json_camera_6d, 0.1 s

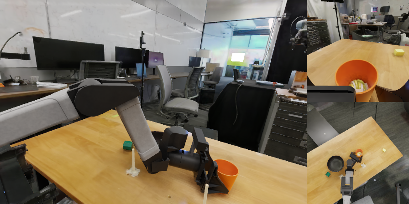R 215 255 485, 97 23 -5, -12 28 -95, 74. Camera 401, 6 -96 -29
{"arm": {"position": [0.215, 0.255, 0.485], "rotation": [0.208, -0.931, -0.300, -0.119, 0.280, -0.953], "gripper": 0.074}}

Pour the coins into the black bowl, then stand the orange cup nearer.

{"arm": {"position": [0.217, 0.263, 0.492], "rotation": [0.225, -0.933, -0.279, -0.085, 0.267, -0.960], "gripper": 0.074}}
